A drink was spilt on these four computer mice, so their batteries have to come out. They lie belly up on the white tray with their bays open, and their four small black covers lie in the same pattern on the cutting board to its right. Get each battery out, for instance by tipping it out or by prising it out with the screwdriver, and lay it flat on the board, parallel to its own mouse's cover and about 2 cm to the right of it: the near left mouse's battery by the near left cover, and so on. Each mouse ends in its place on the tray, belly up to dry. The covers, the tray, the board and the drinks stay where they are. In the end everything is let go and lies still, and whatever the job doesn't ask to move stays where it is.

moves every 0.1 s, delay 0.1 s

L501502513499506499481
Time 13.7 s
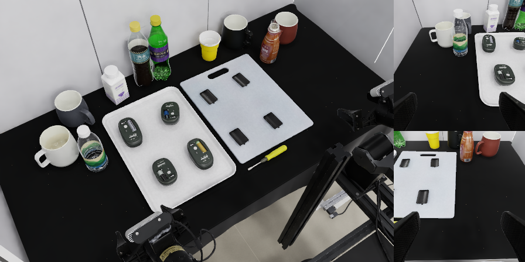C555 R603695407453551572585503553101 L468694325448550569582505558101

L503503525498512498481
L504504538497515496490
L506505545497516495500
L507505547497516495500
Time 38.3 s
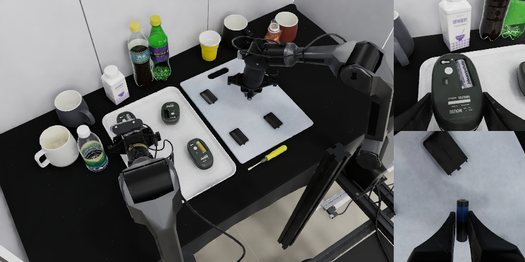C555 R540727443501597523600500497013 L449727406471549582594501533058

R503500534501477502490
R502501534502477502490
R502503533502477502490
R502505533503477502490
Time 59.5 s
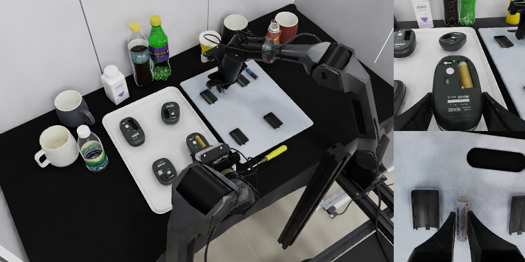C555 R518732451484597519581502559013 L501726388458544579588501547057

R496508502
R497506501 L504494506502507502490
R497506501 L508488513505514504490
R497506501500500500516 L511487521507520506490
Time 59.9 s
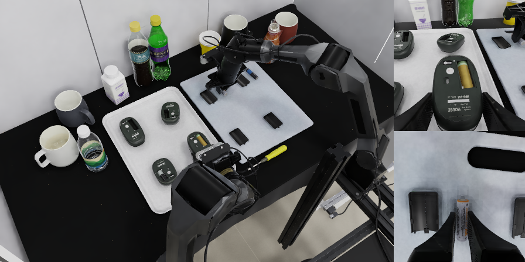C555 R518733451484597519581502559013 L502725389461543581590500543057

R497505501500500500516 L512489525507522507490
R498495501501499501511 L514492528506523507490
R500484501503498503500 L515493529506523507490
R511474504503498503500 L515496528505522507490
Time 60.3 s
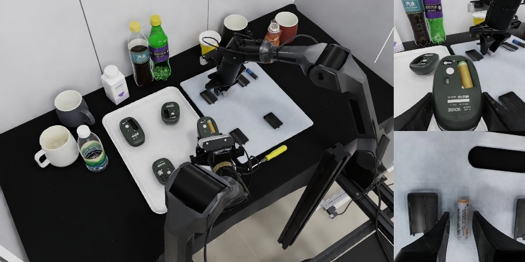C555 R518734451484597519581502559027 L507720398480533592598504520057

R522467507503497503500 L515499527504521507490
R524473507502497501500 L513501521502516506490
R531477509500499500509 L513499521503515505490
R535480508499499499509 L512499521503514505490
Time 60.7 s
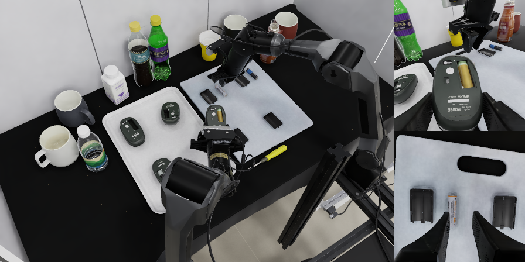C555 R522725454480595523579502561029 L512719406499528596599511498057

R538481507 L511499522503515505490
R540480507499500499500 L511499522503515506490
R541480507 L511499522503515506490
R539481507499500500500 L511500521503514506490
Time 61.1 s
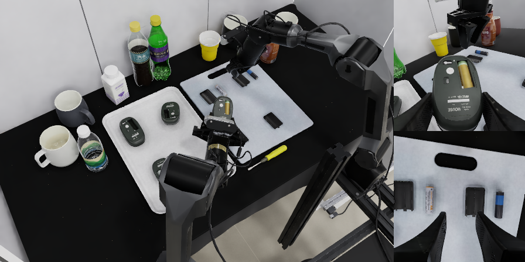C555 R533718458480595524579501561035 L516717413514525596597517482057

R539480507500500500500 L511500521504514506490
R540480506500501500500 L510501521504514507490
R539481505500501500500 L509500520504514507490
R540482506500501501500 L509501520504514508490
